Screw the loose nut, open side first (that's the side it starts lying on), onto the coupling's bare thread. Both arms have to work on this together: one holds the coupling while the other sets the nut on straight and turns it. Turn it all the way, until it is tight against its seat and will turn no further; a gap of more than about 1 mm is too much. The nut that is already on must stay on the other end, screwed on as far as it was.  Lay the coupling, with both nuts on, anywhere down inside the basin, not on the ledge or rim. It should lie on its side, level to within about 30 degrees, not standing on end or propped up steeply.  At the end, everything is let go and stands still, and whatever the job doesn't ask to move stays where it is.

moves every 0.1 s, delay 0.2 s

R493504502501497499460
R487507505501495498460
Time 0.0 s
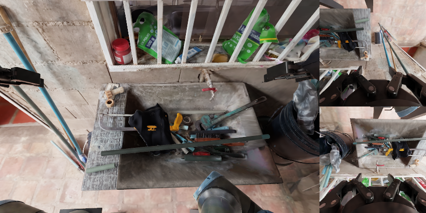C558 R586585325499589546400499498088 L409586324501588547400501500087

R468516512502488496462
R456522516503483494477
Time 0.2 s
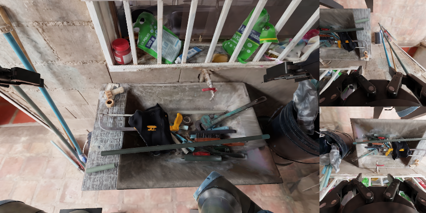C558 R584586326498588547400500495071 L409586324501588547400501500087

R440531522504477492492
R436534524505475491500
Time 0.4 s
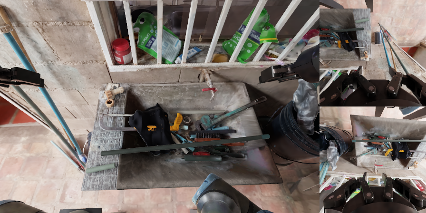C558 R577589329497588548401504486048 L409586324501588547400501500087

R431537526505473490500
R431537525505473490500
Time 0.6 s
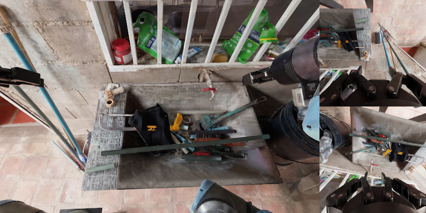C558 R566595333494587550405510471048 L409586324501588547400501500087

R430537525505473490500
R430537524505473490500
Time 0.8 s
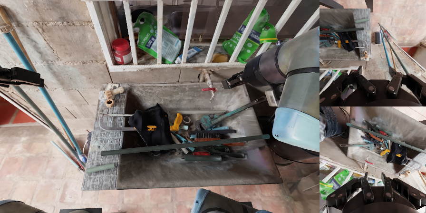C558 R556600337492586551410515460048 L409586324501588547400501500087

R430537525505473490500
R430537525505473490500
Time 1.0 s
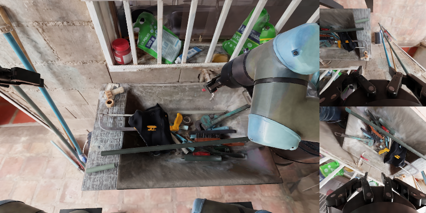C558 R544606341489585552419522446048 L409586324501588547400501500087

R431537525505473491500
R430537524505473491500
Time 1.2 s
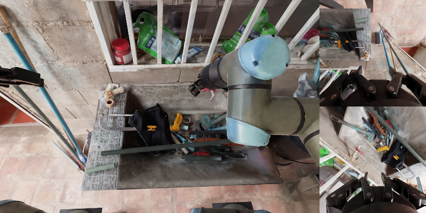C558 R532613346485584553431529434048 L409586324501588547400501500087

R431537524505473490500
R430536525505473490500
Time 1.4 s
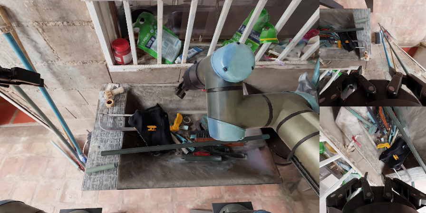C558 R516621352480583552448536422048 L409586324501588547400501500087

R430536525505473490500
R430536525505473490500
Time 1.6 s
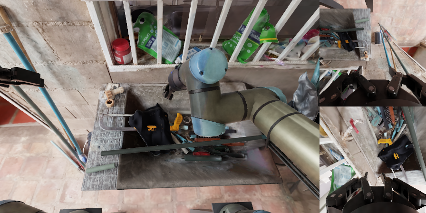C558 R504628356477583551464542416048 L409586324501588547400501500087

R430536525506473490500
R431536525506473490500
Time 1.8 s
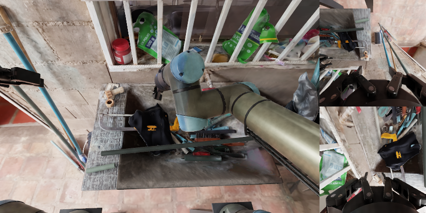C558 R491634361473583549481546413048 L409586324501588547400501500087

R431536525505474491500
R430537524505474490500
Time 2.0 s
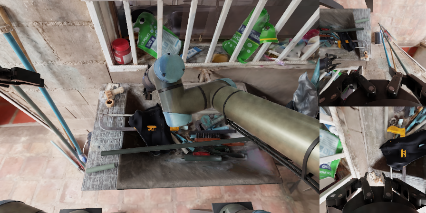C558 R482639365471583548495549413048 L409586324501588547400501500087

R436538524504477492500
R442539523504479493500
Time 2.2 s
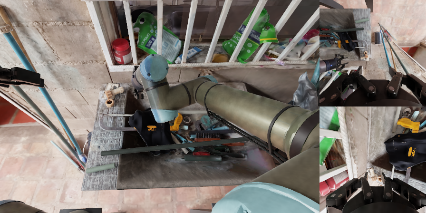C558 R467647370468583545516551416048 L409586324501588547400501500087

R459537521502487496500
R468535518502491497500
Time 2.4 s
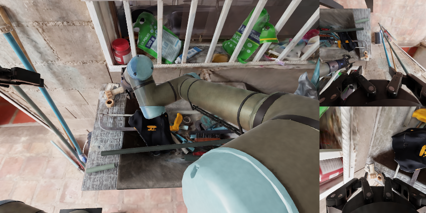C558 R459652374466584543527552419048 L409586324501588547400501500087

R483525512501497499500
R489518509
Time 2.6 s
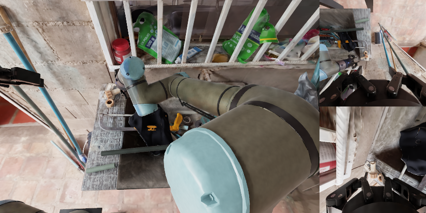C558 R451658378465584541535553422048 L409586324501588547400501500087

R496508503
R498504502
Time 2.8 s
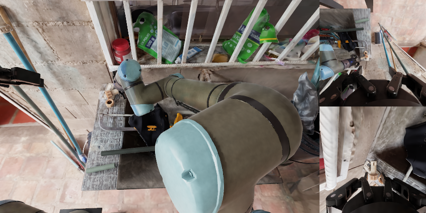C558 R448663380465584541537553424048 L409586324501588547400501500087

hold
hold
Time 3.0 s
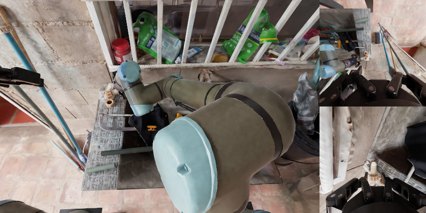C558 R448664381465584541537553424048 L409586324501588547400501500087

hold
R498504502
R496507504
R493516508500501499500
R490521511499501498500
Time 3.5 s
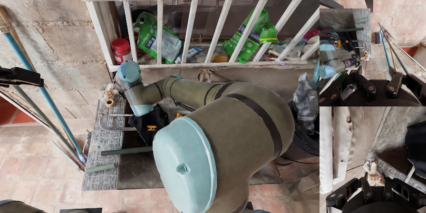C558 R448665381465584541537553424048 L409586324501588547400501500087

R488527513
R488527513499501498500
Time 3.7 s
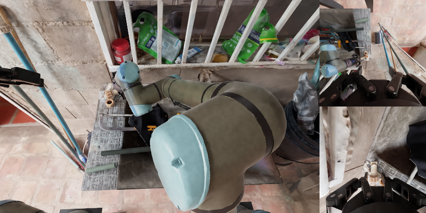C558 R446668382465584542537553423048 L409586324501588547400501500087

R490525511
R492520510
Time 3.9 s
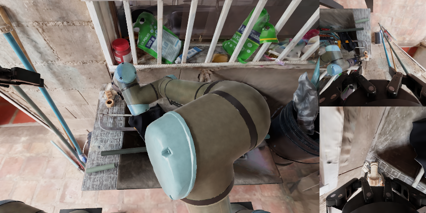C558 R444672385467585541537552423048 L409586324501588547400501500087

R494516507
R495513506
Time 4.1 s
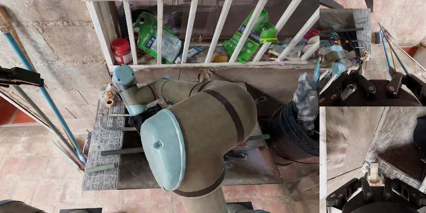C558 R442677387468585541537551422048 L409586324501588547400501500087

R496509504
R497506503
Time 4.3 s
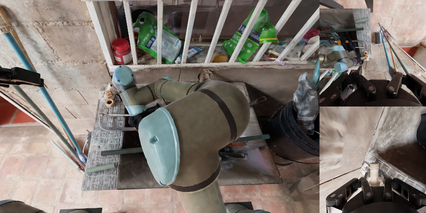C558 R441680388468585541537551422048 L409586324501588547400501500087

R498503501
hold
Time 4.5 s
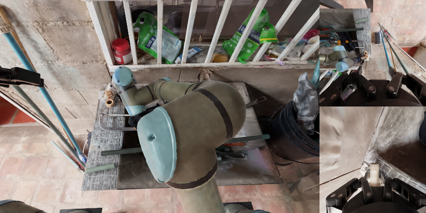C558 R441681389468585541537551422048 L409586324501588547400501500087

hold
hold
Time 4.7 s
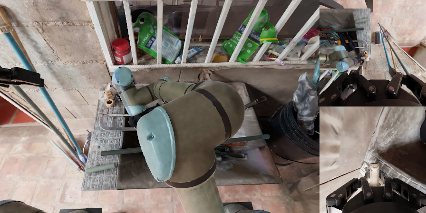C558 R441681389468585541537551422048 L409586324501588547400501500087

R500501501500500500460
R499502501500500500460
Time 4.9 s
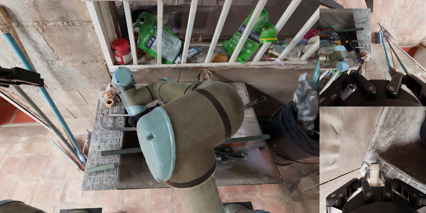C558 R441681389468585541537551422048 L409586324501588547400501500087

R499502501500500500460
R500501500500500500468
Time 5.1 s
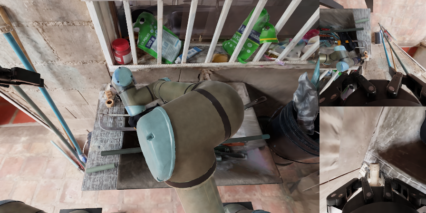C558 R441681389468585541537551422040 L409586324501588547400501500087

R500501500500500500468
R500501500500500500468
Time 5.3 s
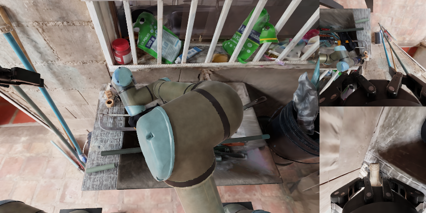C558 R440682389468585541537551423033 L409586324501588547400501500087

R501499499 L502505503499501500473
R502496497 L503509507498501500473
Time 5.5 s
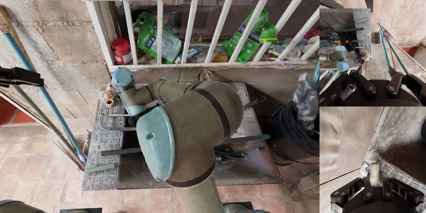C558 R440682390468585541537552423033 L409586324501588547400501500087

R505487494 L508523515495503501474
R507479491 L511532521494504501490
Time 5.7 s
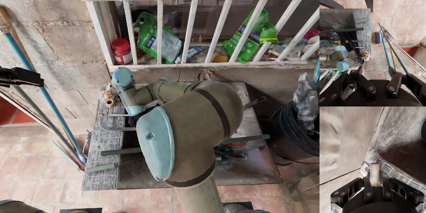C558 R440682389468585541537552423033 L409587324501588547400501500078

R515466486504497498490 L515545529491507502500
R522461482508495497490 L517550533491507502500
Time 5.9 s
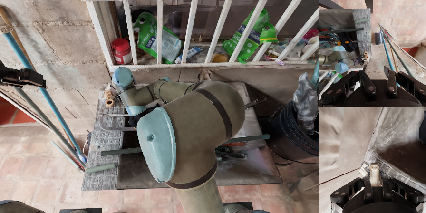C558 R441679388468585541537551422033 L411593328501590543400500503060

R534455477517490494490 L518554536489508502500
R541454474523486492490 L518554535490507502500
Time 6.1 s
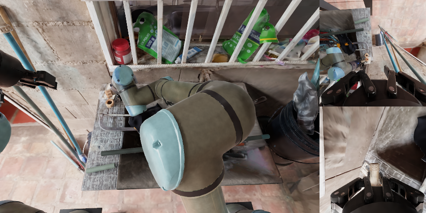C558 R445673384468584543540553426033 L414601334502593538400499508060

R549453470529482489490 L518553535489508502500
R551453470532480489490 L518552535490507502500
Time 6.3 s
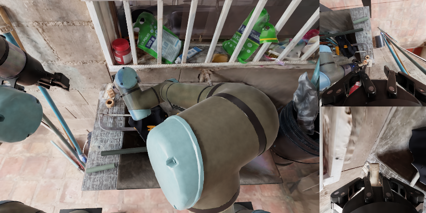C558 R451665380468580551548560436032 L418611340503595531401499512060

R552454469534480488490 L519553536490508502500
R552454469534479488490 L519553536490507502500
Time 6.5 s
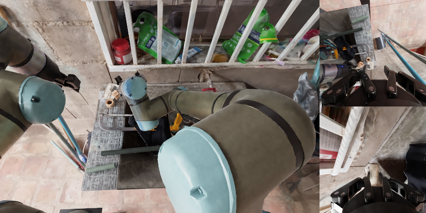C558 R460657374467571562560567455032 L421621346502597525401498517060

R547458471534479487490 L519552536490508502500
R543461474535478487490 L519552536489507502500
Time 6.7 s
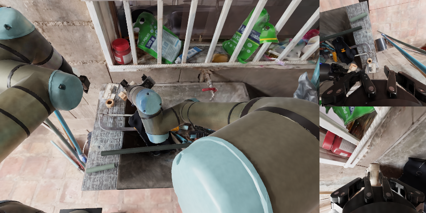C558 R469649368463560571569569478032 L424630353502598519402498522060

R531471480538477486490 L518552535490507501500
R525476484540476486490 L518552534490507501500
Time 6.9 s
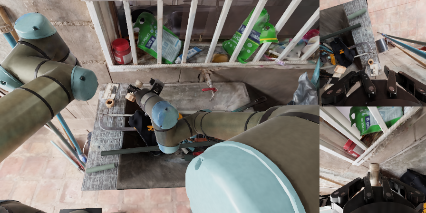C558 R477642363457547577576565503032 L427640359501599512404498526060

R516484489541474485490 L514549527492506501500
R514487491541474485490 L511546522494505501500
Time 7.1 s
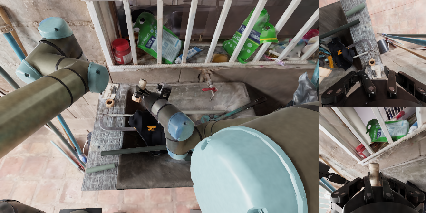C558 R482637360449531580579553530032 L431649365501600506405499530060

R510490493538476485490 L507539512497503501500
R509492493535479487490 L504533508
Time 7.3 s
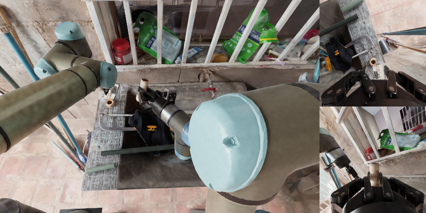C558 R484635359441520578578540548032 L432655368500600502406500533060

R506494495524485491490 L502522502
R505496497517490494490 L500516501
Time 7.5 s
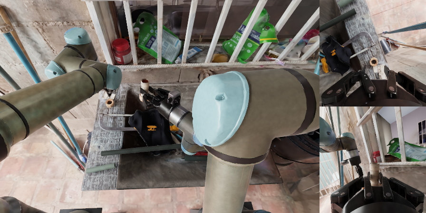C558 R485633357431508572572519567032 L434662371500600500406500534060

R502498499507496497490 L500507499
R502498500504499499490 L500504500
